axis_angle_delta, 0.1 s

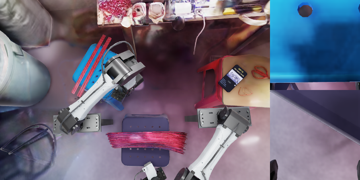R -309 13 -325, 12 32 -94, 44 -87 -24, 98. L 203 167 -305, 20 36 -91, 85 -53 -2, 98. Camera 1 1 823, 16 6 -99, -4 -100 -7

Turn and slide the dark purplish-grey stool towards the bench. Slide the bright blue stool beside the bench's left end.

right position: 7.2 -3.2 -0.2; rotation: -0.58 -0.79 -0.22 10.5; gripper: 9.8
left position: 2.5 3.1 0.4; rotation: 0.38 -0.51 -0.77 7.1
